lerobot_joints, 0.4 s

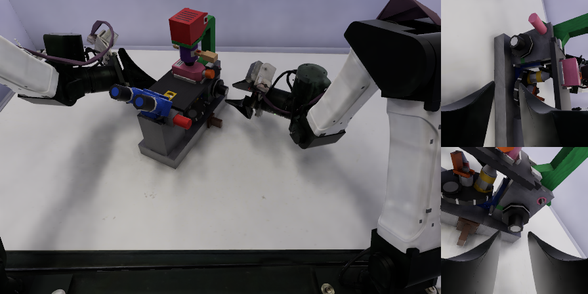R joints 14 123 45 77 -49 -32, 436 -84 78, 47 88 0, 75 -40 53, 41. L joints -6 117 59 35 46 -40, 454 119 81, 56 -78 -27, -32 -51 80, 37. Camera -85 -25 483, 64 -4 -76, -3 -100 3
{"right_j1.pos": 13.5, "right_j2.pos": 123.0, "right_j3.pos": 45.4, "right_j4.pos": 77.3, "right_j5.pos": -48.7, "right_j6.pos": -31.9, "right_grip.pos": 45, "left_j1.pos": -6.3, "left_j2.pos": 116.8, "left_j3.pos": 58.8, "left_j4.pos": 35.1, "left_j5.pos": 46.4, "left_j6.pos": -39.6, "left_grip.pos": 41}

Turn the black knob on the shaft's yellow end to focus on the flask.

{"right_j1.pos": 15.1, "right_j2.pos": 124.4, "right_j3.pos": 48.1, "right_j4.pos": 77.2, "right_j5.pos": -46.5, "right_j6.pos": -29.1, "right_grip.pos": 44, "left_j1.pos": -6.3, "left_j2.pos": 116.8, "left_j3.pos": 58.8, "left_j4.pos": 35.1, "left_j5.pos": 46.4, "left_j6.pos": -39.6, "left_grip.pos": 42}
